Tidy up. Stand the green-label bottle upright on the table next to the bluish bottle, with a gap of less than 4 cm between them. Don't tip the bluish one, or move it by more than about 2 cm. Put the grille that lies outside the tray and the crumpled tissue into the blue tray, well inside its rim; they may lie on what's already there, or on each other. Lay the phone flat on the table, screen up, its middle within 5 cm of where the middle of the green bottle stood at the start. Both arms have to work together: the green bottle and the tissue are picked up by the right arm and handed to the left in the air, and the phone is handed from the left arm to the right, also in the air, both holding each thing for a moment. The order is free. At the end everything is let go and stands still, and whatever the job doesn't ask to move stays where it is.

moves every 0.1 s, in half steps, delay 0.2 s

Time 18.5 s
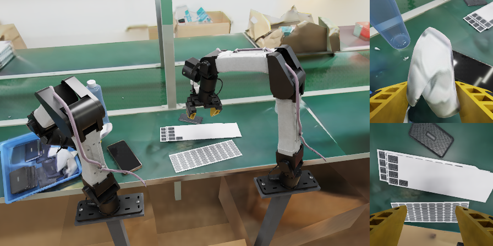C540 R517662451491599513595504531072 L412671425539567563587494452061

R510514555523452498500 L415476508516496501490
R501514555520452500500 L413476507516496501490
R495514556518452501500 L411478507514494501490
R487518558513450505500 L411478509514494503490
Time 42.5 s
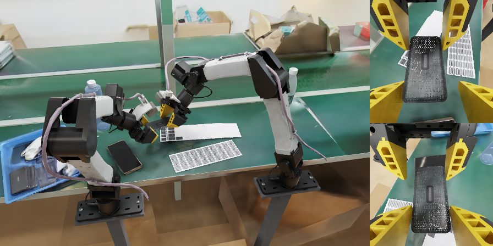C540 R482659439436569465453501588055 L470662429568565535548497412076

L505484517502498498484
L506484513503500496484
L506486509503500496484
L506486509503500496492
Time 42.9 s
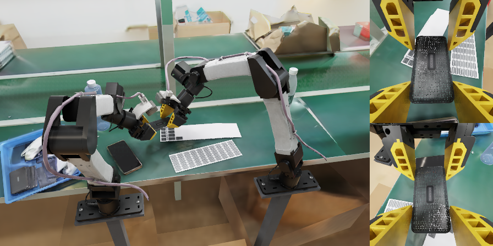C540 R482659439436568465453501588055 L469662431566566536550498413055

L507486507503500496492
L505488507503500496492
L505488505
L505490505
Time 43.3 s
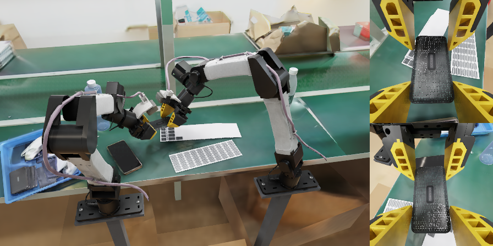C540 R483659439436568465453501588055 L469662431565567536549499413055

L503490505
L504490503
L504490503
L504490503
L504490503
L504490503
L504490503
L504492503
R498504500 L504492501
R498506498 L502494500
R498506498 L502494500
R498506498 L502494500
R498506498 L502494500
R498506498 L502496500
R498508498
R496508497
R497508495
R498508498498498498526
R498508498498498498526
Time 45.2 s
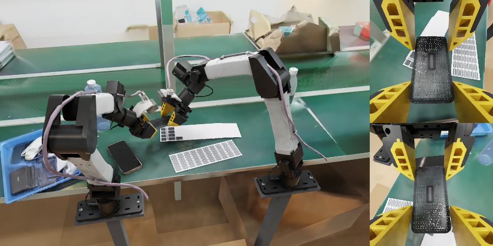C540 R483658440435568466453500588055 L470661432566566537549500413055

R499506496498498498516 L497508495
R499504496 L485542481493500515490
R510486502 L481548482493500517490
R521470508 L481548482493500517490
